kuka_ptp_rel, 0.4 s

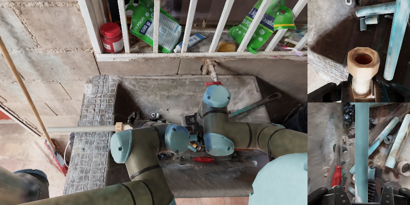R joints 85 -83 139 -146 -91 82, 380 -204 129, 0 -1 -100, 100 7 0, 53. L joints 20 -82 128 -113 -54 -176, 390 88 203, 44 50 -74, -86 -1 -51, 32. Camera 78 2 892, 53 -2 -85, -2 -100 2

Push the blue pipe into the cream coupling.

R: PTP_REL {A1 0.00, A2 0.72, A3 0.19, A4 -0.91, A5 0.00, A6 0.00}
R: GRIP(43.5)
L: GRIP(0.2)
